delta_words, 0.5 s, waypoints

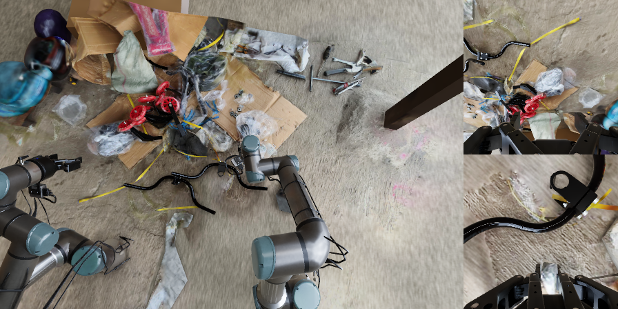R 76 1309 321, 0 100 0, -54 0 84, 24. L -605 914 239, 6 87 49, -99 0 13, 88. Camera 1344, 0 96 27, 100 0 0

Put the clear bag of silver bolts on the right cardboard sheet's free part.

R right 8 up 43 near 1 tipaway 0 close 24
